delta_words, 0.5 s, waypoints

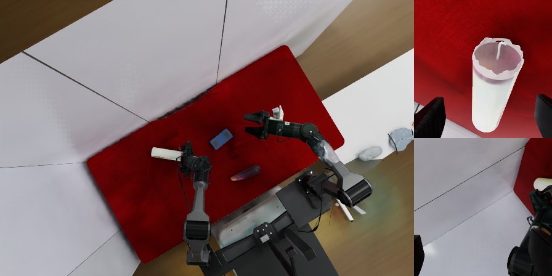R 164 1081 120, -94 28 18, 17 87 -46, 83. L -116 1340 -12, -45 88 17, -7 16 -99, 73. Camera 1423, 0 100 6, 100 0 0

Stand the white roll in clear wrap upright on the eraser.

R right 0 tipaway 0 open 1 L left 20 down 7 near 2 cw 5 tipleft 8 close 1
